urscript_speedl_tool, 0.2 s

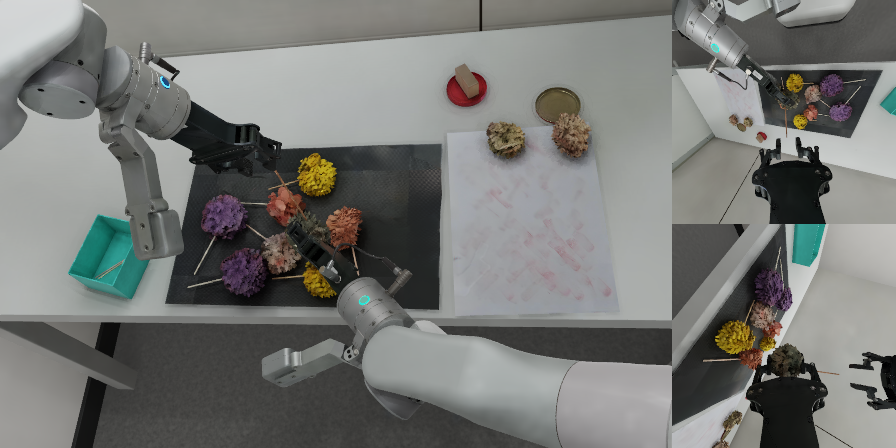R -179 733 359, -51 38 77, -47 -88 12, 46. L -215 601 397, 34 93 13, -94 33 9, 27. Camera 853, -17 88 45, 98 19 0

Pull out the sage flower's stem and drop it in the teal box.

speedl(in_tool([0.003, -0.002, -0.001, 0.00, 0.00, 0.00]), a=5) # right
rq_move(254) # right
speedl(in_tool([-0.009, -0.001, 0.037, 0.01, 0.03, 0.05]), a=5) # left
rq_move(155) # left
